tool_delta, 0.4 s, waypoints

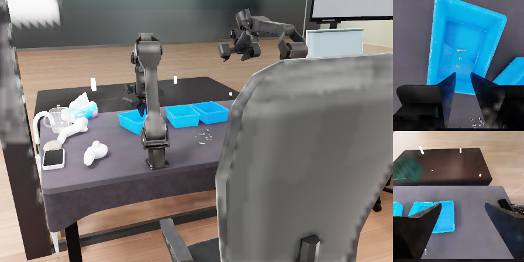R 165 251 1564, -28 66 70, 93 1 36, 85. L -216 451 1404, -2 100 7, 61 -5 79, 28. Camera 521, 0 35 94, 100 0 0

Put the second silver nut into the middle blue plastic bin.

R501500499500500500500 L485500481498502499501
